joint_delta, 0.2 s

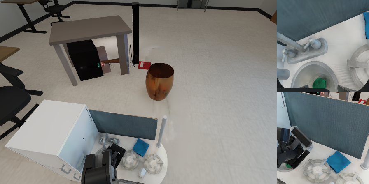R joints 20 113 22 47 8 38, 311 114 57, 72 11 -69, -22 -90 -37, 62. Camera 38 -109 1031, 68 8 -73, 12 -99 0

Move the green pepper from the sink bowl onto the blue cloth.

R556459551297605829501
